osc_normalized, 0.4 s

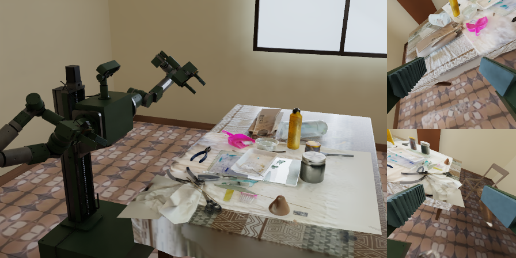R 341 -466 221, 93 2 -38, 14 -95 28, 86. L 418 471 228, 77 -1 -63, -33 -86 -38, 86. Base. Head 0 40. Camera 1172 -1677 799, -32 88 -34, 94 34 0

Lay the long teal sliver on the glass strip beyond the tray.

[0.000, 0.000, 0.000, 0.000, 0.000, 0.000, -1.00, 0.000, 0.000, 0.000, 0.000, 0.000, 0.000, -0.99, 0.119, 0.046, 0.000, 0.000, 0.000]
